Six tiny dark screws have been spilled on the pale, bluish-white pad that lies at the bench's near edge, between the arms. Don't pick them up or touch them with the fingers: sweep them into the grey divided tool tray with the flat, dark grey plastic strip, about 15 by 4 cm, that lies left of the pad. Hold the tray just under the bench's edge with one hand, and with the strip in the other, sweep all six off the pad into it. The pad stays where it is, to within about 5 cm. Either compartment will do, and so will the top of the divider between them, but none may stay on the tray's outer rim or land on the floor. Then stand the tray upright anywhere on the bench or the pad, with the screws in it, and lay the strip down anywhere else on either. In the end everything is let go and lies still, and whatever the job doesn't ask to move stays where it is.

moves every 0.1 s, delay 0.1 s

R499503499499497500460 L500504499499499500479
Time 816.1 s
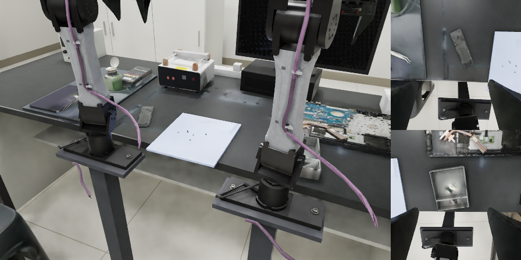C531 R582541431520588543590501457087 L455541489516587547593502464087

R497507497498495501460 L500508498499499500479
R494515493497488501462 L501516495498497501488
R491520491496481501483 L501519493499495501500
R488521489497476501491 L502522489499494501500
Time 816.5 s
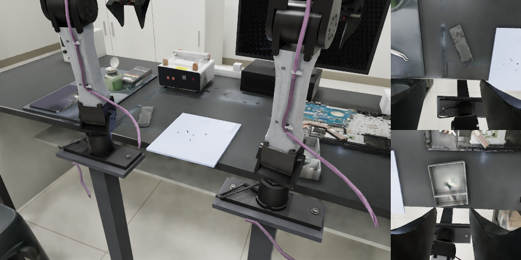C531 R581548429514592537593501464031 L455548488514590542594502465066

R487519489498473500500 L502523488499493500500
R487519489499471500500 L501524488498492500500
R487520489499471499500 L501525489498492500500
R488521490499471499500 L502525489498492501500
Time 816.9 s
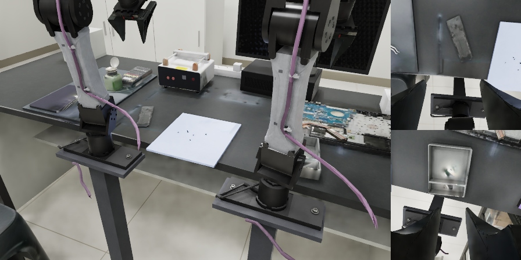C531 R577557424502595532599502488031 L455558484510592538595502470066

R488522490498470498500 L502525489498492501500
R488522491499470498500 L502525490498492500500
R487523491499470498500 L502525490498492500500
R486522491499469497500 L502525490498492500500
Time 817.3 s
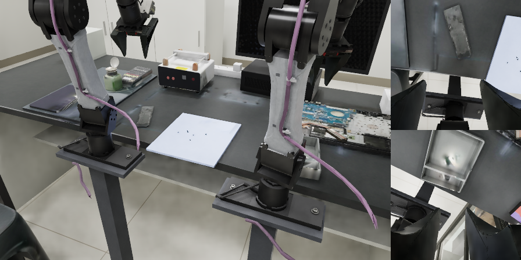C531 R574566419494597524599503514031 L456569480506594533597502476066

R486522492498469497500 L503525490499492500500
R487523492498469497500 L502526491499492500500
R489524491498470496500 L502526490498492500500
R490524490498470495500 L502526491498492500500
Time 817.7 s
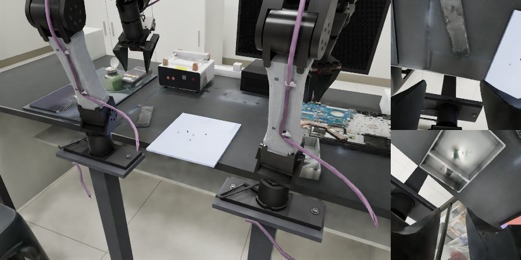C531 R569576415487598515591505541031 L456580476503596528598502482066

R490523489498471494500 L503526491498492500500
R491524489498471493500 L503526491498492500500
R492524489498471493500 L503526491498492500500
R492525489498471493500 L503527491498492500500
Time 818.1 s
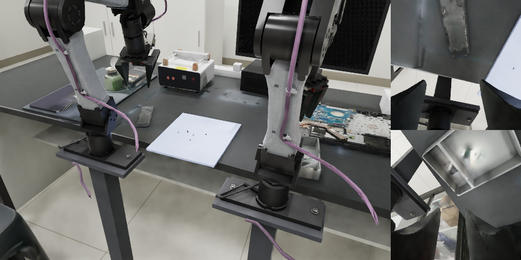C531 R565585410488599507576505565031 L457590473500597523599502488066

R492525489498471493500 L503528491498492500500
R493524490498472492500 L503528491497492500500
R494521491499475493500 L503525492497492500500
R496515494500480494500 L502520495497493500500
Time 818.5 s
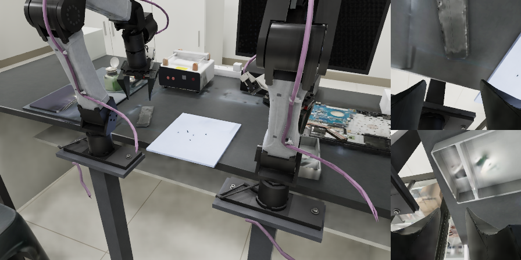C531 R562593407492600501558504581031 L457599469499598520600502493066

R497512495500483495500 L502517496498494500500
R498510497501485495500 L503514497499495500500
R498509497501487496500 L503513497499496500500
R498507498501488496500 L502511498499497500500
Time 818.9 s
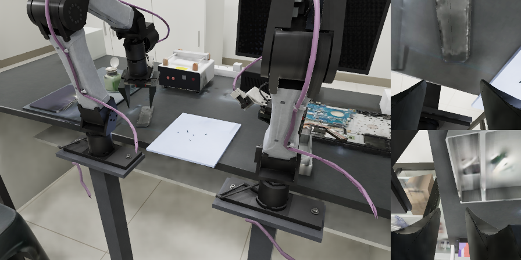C531 R560599404497600498543503590031 L458605467498599517600502498066

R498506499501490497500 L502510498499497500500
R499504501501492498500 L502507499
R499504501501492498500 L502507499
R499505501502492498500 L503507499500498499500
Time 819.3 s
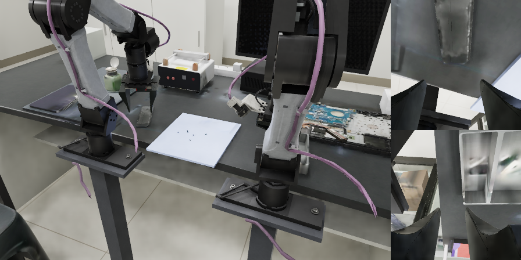C531 R560601403500600497536503593031 L458607467498599516600502500066

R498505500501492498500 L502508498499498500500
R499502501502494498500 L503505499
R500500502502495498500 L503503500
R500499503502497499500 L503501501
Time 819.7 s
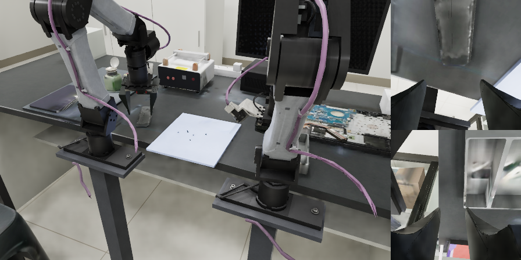C531 R559602402501600497532503595031 L458609466497599514600503501066

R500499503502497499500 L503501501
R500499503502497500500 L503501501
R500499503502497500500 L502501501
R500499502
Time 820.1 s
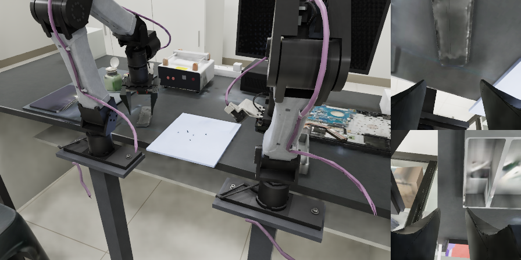C531 R560602403502600497530502595031 L458609466497599515600502502066

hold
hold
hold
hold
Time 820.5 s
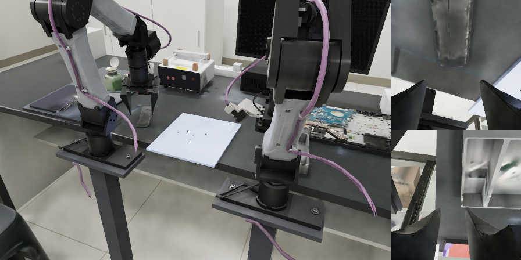C531 R560602403502600498529501596031 L458609466497599515600502502066

R495502504 L499502500
R490503508500501500500 L499504500
R484507512 L500509500
R480510514498505500500 L500513500
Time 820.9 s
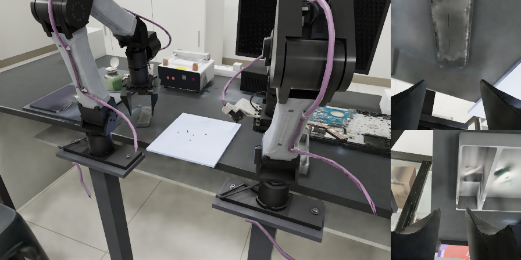C531 R557603406502600500525500597031 L459611466498599515600502502066

R485515509498507500500 L499516499
R491518504498508500500 L499516499
R496514498498507500500 L499510499
R498513496497505500500 L499507499
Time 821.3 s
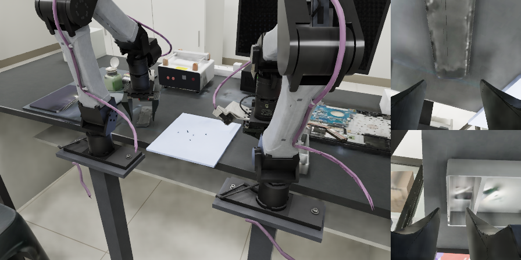C531 R553608410502600500527500596031 L459616466497599515600502502066

R499513497498504500500 L500506500
R500514496498503500500 L500506500
R500512496498503500500 L499506499
R500510497498503500500 L499505500
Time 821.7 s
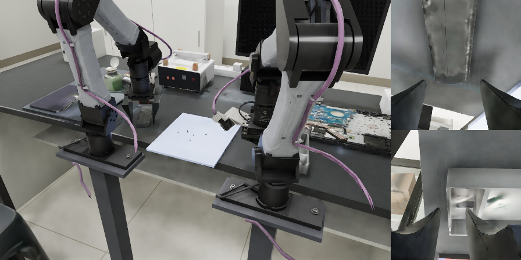C531 R553612409502600500528499596031 L459618466497599515600502502066

R500507497498503500500 L499503500
R500508497498503500500 L500503500
R500509497498503500500 L500504500
R500509497498503500500 L500504500
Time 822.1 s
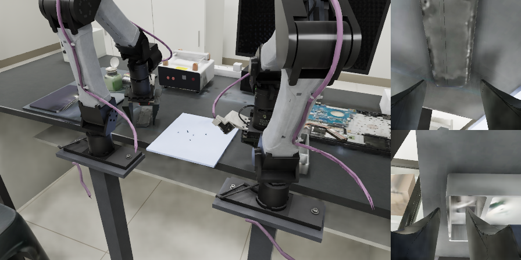C531 R553614409502600500528499596031 L459619466498599515600502502066

R500506496498503500500 L499502499
R500503497498503500500
R500502498498503500500
R500502498498503500500
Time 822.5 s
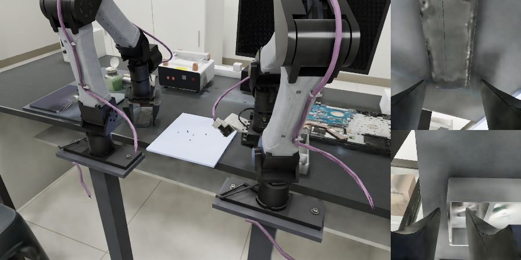C531 R553615409502600499528500596031 L459619466497599515600502502066

R500501498499503500500
R500501499499503500500
hold
hold
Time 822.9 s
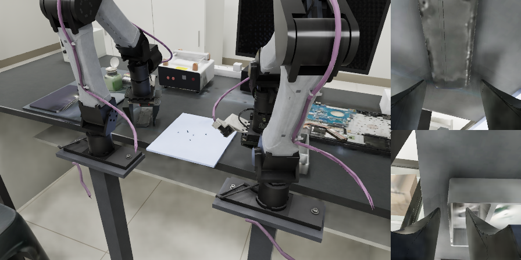C531 R553616409502600498529501596031 L459619466497599515600502502066

hold
hold
hold
R500499501501500500469 L499501500500500500460
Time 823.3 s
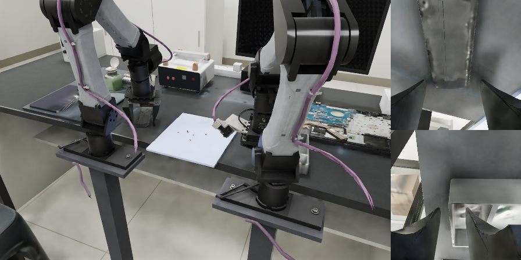C531 R553616408502600498530502595031 L459619466497599515600502502066

R500499501501500500469 L499501500500500500460
R500499501501500500487 L498501499500500500460
L499501499500500500460
L498501499500500500460
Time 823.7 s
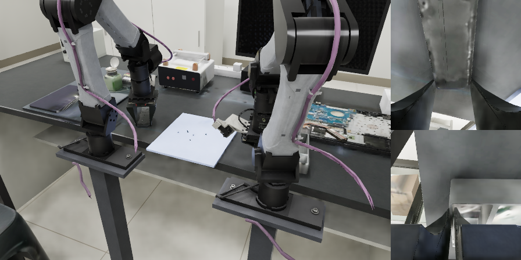C531 R553616409502600498530501595003 L459619467498599515600502502043

L498501499500500500460
R500495500500498500498 L498496499
R500490500500496500498 L498491499
R497480502500491500498 L500482500500503500490
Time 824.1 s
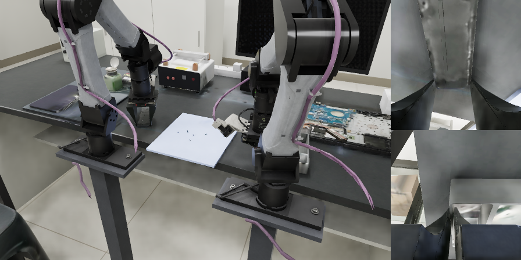C531 R553615408502600498530502595003 L459619466498599515600502502043

R494472506501486500498 L502473502501505500490
R484470515504480500498 L508471509503512498490
R476473518505477501498 L514474515505518497490
R470478515503476501498 L516479513505523497490
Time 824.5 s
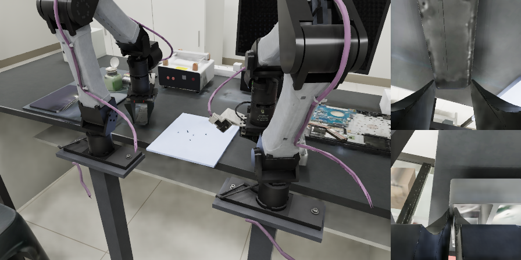C531 R549608408503600497514503599003 L459615465497599512600504495043

R467481513503476501498 L516482510503526497490
R464486510503476501498 L516483508502527497490
R462490506502476501498 L517483509502528497490
R462493502501477500498 L518485508501529497490
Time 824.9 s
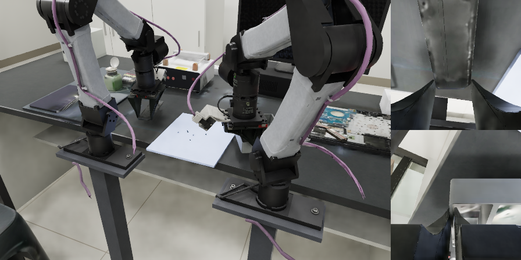C531 R537604411503600500486501599003 L462612466500599514595504471043

R463494499500478500498 L517486507501529497490
R463495495500479500498 L517487507501529497490
R463495493501479501498 L517487507501529497490
R463495490501479501498 L518488507500529497490
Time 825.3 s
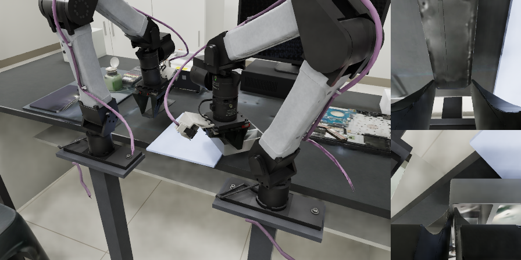C531 R525604408503600499459502591003 L466610466504599512584504446043

R463495488501479501498 L519490507500529497490
R464495484501479501498 L520492507500529497490
R464495481501479501498 L520493506500529497490
R466496479501480501498 L519493506500529497490
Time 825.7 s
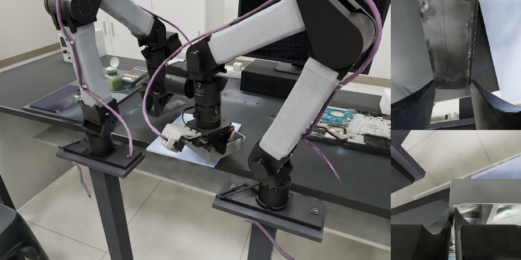C531 R515604402504600500436503577003 L470610467506599509566503425043

R466496477501480501498 L520493506500529497490
R468497474501480502498 L520494507500529496490
R470497471501479502498 L520494507500529496490
R473500471500480502498 L520494506500530496490
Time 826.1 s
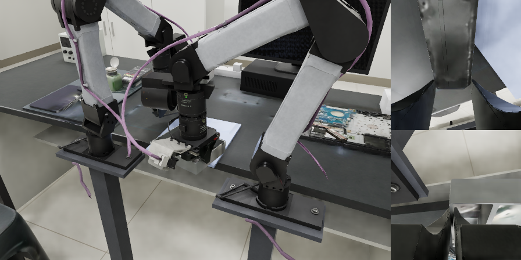C531 R506604392504600501418503558003 L473610468508599506544502410043

R475503471500482502498 L521493506500530496490
R480513479500487502498 L522493506500530496490
R485523485500491501498 L522494506500529496490
R496535492500496499498 L521494506500529496490
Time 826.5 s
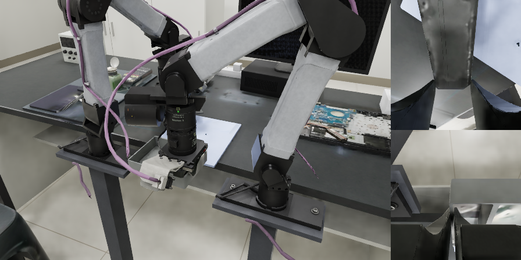C531 R497608385499600502409498542003 L477611468509600503518501402043

R506543495500498496498 L521494506500528497490
R508531497500500496498 L518493505500522496490
R508531499500500496498 L518494505500522496490
R504535500 L519494505500523496490
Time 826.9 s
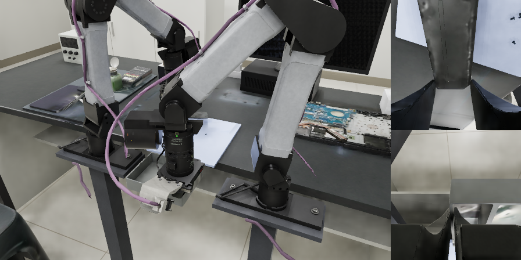C531 R497619384499600502409498541003 L480611469509600500495501400043

R507528500500499497498 L518494505499519496490
R512521505500499495498 L518494504499520496490
R507517511 L519494504499522496490
R508512518 L519498503499522496490
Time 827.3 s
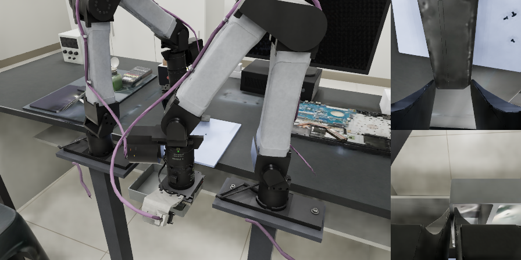C531 R498627385500600502409499542003 L483612470509600498476500403043

R511506521500498497498 L517501503499518496490
R508501518500497498498 L514501503499514496490
R507499515500496499498 L512502502499509496490
R507498512500496499498 L511502502500506495490
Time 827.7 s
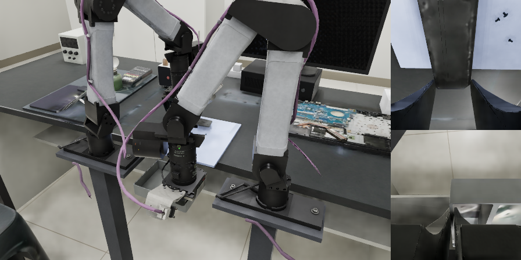C531 R500628391501600502410500544003 L485614470507600495463498407043

R506497511500496499498 L510503500499504496490
R505497509500496499498 L507505497498503497490
R504497509500496499498 L505507496497503498490
R503496509500497500498 L503508495497503498490
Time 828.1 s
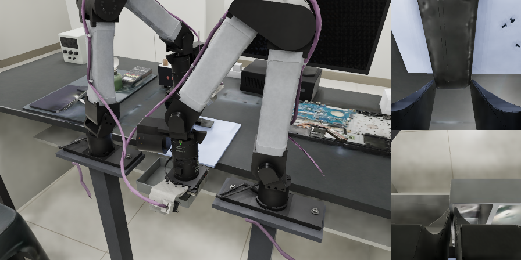C531 R501628394502600502410501543003 L486615471509600497462501408043

R503495510 L503508495498503498490
R501496508 L503505495498502497490
R501497506 L504503496497502498490
R501497505 L503501496497502498490
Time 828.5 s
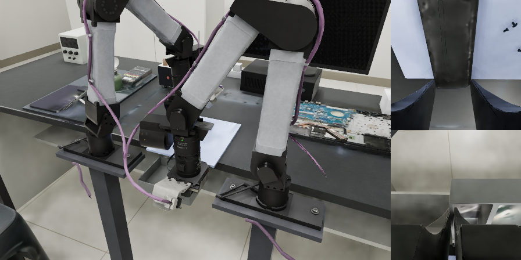C531 R502627395502600500409501541003 L486617471509600497461501408043

R501497505 L504501496497502498490
R501497505 L504501496497502498490
R501497505 L503501496497502498490
R501498504 L503501497498502498490
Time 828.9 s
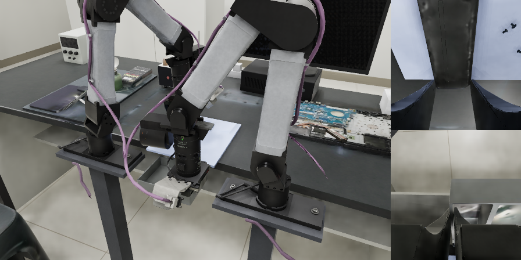C531 R502627395501600500409501541003 L487617470510599496461500408043

R501498504 L502500498
R501499504
R500499504
R500499504
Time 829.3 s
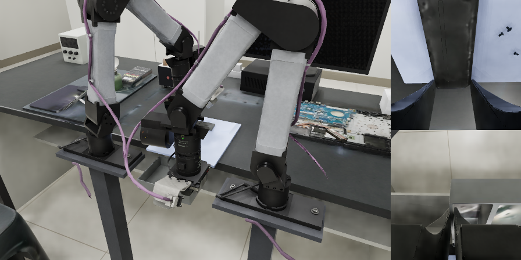C531 R502627395501600499409501541003 L487617469511599494460500408043

R500499504
R500499504
R500499504
R500499504
R500499504
R500499504 L500500501500500501505
R500499504 L500502501
R500499504 L500505500501501502500
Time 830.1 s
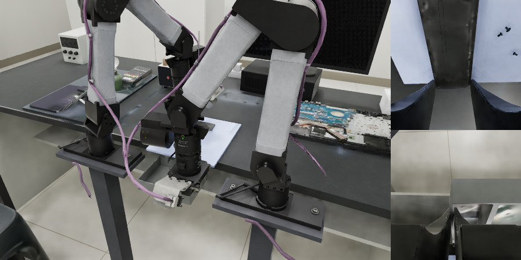C531 R502627395501600499409501541003 L487617469511599494460499409043

R500499504 L500508499
R500499504 L497509492502501503500
R500499504 L493508485501501504500
R500499504 L489507475500501503500
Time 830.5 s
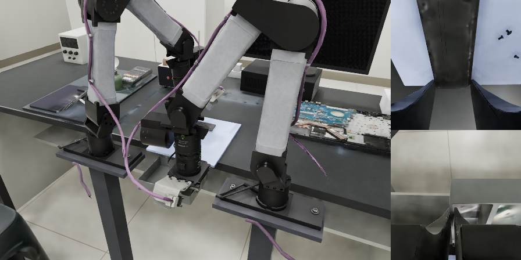C531 R502627395501600499409501541003 L488618469511599498458502409043

R500499504 L485506465498499503500
R500499504 L482505459497498504500
R500499504 L483502455497497503500
R500499504 L479502449497496503500
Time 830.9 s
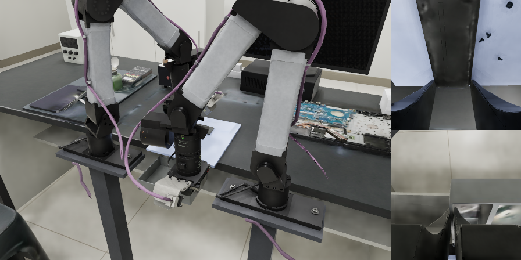C531 R502627395501600499409501541003 L485618460509600500454504411043

R500499504 L482500458497495503500
R500499504 L484500462498496502500
R500499504 L485501464499497502500
R500499504 L486503465499499502500
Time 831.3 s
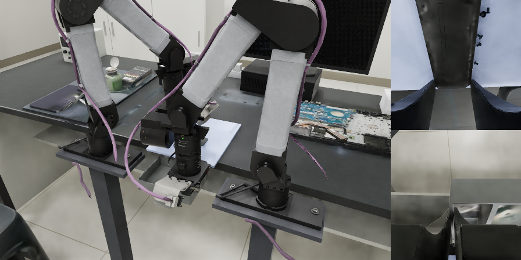C531 R502627395501600499409501541003 L480618448507600498453502412043

R500499504 L485502465499501502500
R500499504 L485504466499503502500
R500499504 L485505468499503502500
R500499504 L486504474498501502500
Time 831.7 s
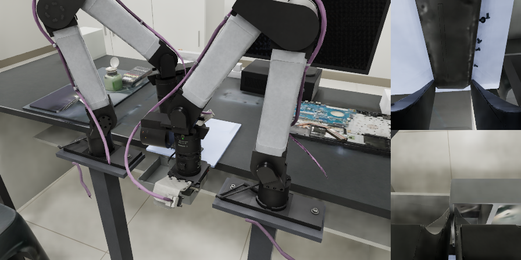C531 R502627395501600499409501541003 L478618438507600500446504416043

R500499504 L485503477498499503500
R500499504 L486503479497498503500
R500499504 L487504481498498503500
R500499504 L489503484498497503500
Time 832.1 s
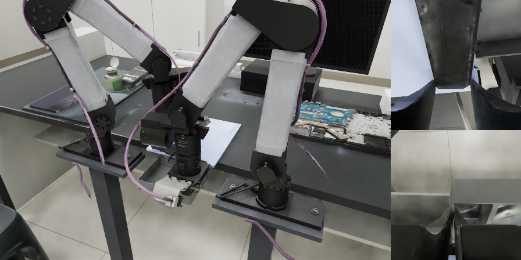C531 R502627395501600499409501541003 L476618433507600500443504418043

R500499504 L489502486498497503500
R500499504 L490501488497497502500
R500499504 L490500489498497502500
R500499504 L491498489498497502500
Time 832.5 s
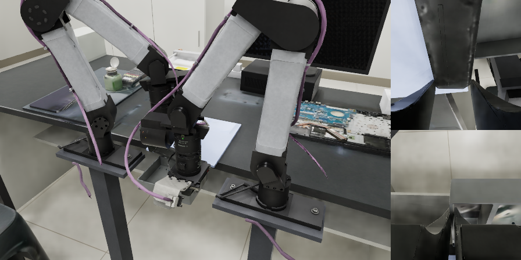C531 R502627395501600499409501541003 L474618430506600499443503418043

R500499504 L493500489499497501500
R500499504 L496500493
R500499504 L497500496
R500499504 L497500498
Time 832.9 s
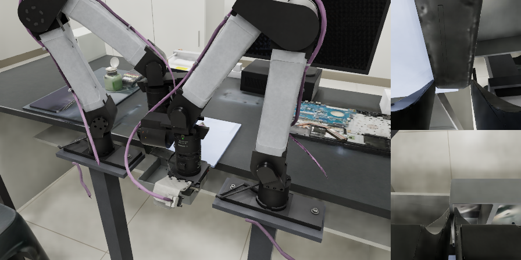C531 R502627395501600499409501541003 L473618427504600499443501418043

R500499504 L497500498
R500499504 L500500500500500500500
R500499504 L500500500
R500499504
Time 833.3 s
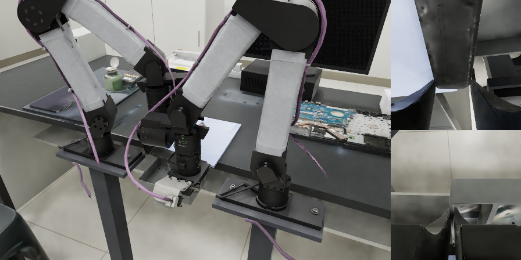C531 R502627395501600499409501541003 L473618427505600499444502417043

R500499504
R500499504
R500499504
R500499504
R500499504
R500499504
R500499504
R500499504
R500499504
R499499499 L501495503
R497500494 L501491506
R493501481 L502480516
R489503470 L508471525500499497500
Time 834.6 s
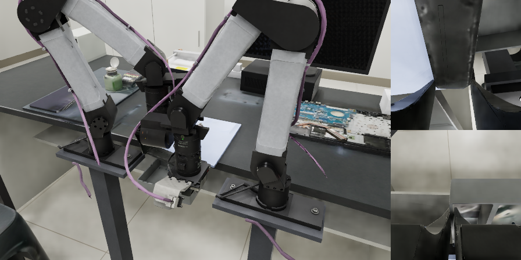C531 R502627395502600503408501539003 L469617428499600498444498417043

R488505461498502501498 L509471535500501494500
R488506457495504501498 L506477540501502493500
R489506460493505501498 L500482539501504494500
R490502466493506501498 L496486540502506495500
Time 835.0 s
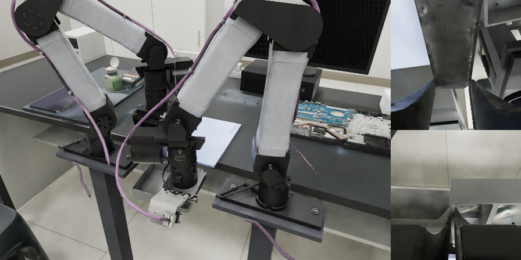C531 R499627387503600508407500537003 L467611439500600496448497415043

R492498471493505501498 L494487542502506495500
R493495473493504501498 L491488544502506495500
R495497477492503501498 L497489532503507496500
R496487480492502501498 L493492530503507497500
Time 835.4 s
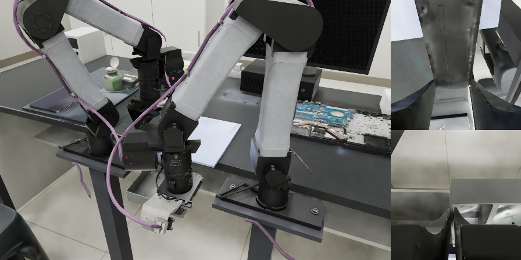C531 R497625383502600508408499539003 L462609449502600496447498415043

R496476482492502501498 L485494532502505498500
R492468482492501503498 L478495538502504498500
R489478482492501505498 L487494529502506498500
R492479485492501504498 L486495530503507498500
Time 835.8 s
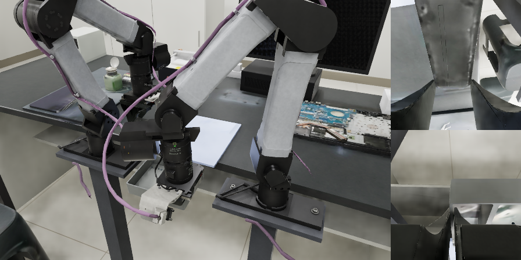C531 R497617383503600508408499540003 L455610457503600495447497415043

R498475487492501501498 L481495533503505498500
R497468490492501502498 L474496538503504498500
R492477489492501504498 L483495531503505498500
R495482501492503504498 L484497531504506498500
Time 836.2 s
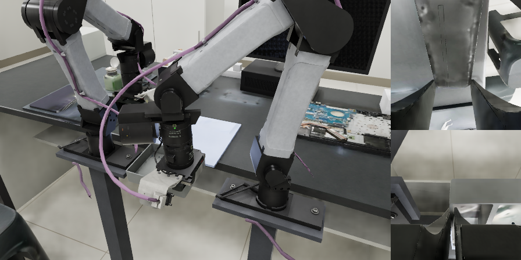C531 R498607384503600508409500542003 L447611463503600492447495415043

R502485512492504502498 L482498534505505498500
R501486512492503503498 L483498532504503499500
R497492515493503504498 L490500525504504499500
R498498520493504504498 L495502520504503499500
